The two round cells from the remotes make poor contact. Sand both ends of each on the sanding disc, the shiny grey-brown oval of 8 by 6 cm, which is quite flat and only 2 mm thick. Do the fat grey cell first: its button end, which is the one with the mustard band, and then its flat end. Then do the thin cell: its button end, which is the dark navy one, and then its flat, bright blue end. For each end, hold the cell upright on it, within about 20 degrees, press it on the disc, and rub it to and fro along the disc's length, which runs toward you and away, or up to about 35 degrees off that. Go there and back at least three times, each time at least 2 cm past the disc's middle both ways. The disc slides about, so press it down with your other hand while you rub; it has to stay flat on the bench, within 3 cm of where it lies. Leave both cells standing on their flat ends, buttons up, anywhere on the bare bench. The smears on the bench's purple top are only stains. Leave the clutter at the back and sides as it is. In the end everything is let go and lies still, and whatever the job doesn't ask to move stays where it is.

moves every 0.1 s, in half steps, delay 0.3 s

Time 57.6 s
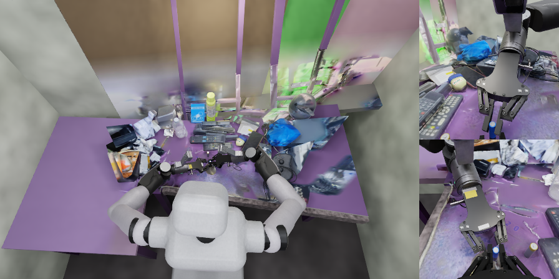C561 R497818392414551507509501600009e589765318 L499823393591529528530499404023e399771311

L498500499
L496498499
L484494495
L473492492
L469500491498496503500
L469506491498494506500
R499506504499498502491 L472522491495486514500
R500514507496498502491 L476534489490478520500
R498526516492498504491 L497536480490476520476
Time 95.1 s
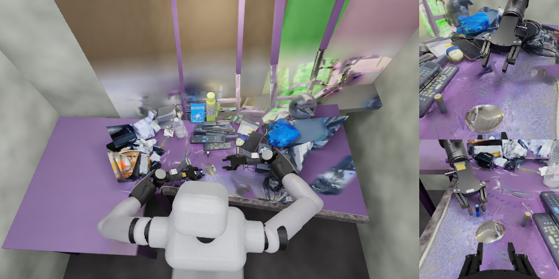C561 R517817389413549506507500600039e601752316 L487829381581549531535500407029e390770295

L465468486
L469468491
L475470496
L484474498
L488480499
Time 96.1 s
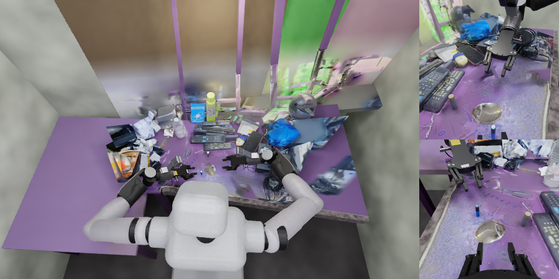C561 R517817389413549506507500600039e601752316 L477817379581549531535501407029e382760292

hold
hold
hold
hold
hold
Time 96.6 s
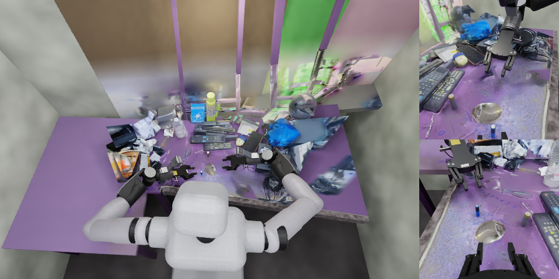C561 R517817389413549506507500600039e601752316 L476817379581549531536500407029e382760292

hold
hold
hold
hold
hold
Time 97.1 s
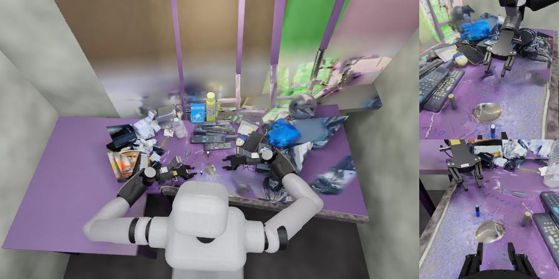C561 R517817389413549506507500600039e601752316 L476817379581549531536500407029e382760292

hold
hold
hold
hold
hold
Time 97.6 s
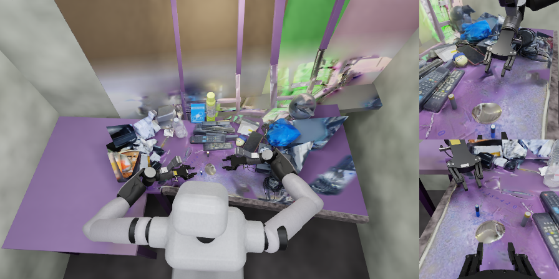C561 R517817389413549506507500600039e601752316 L476817379581549531536500407029e382760292

done
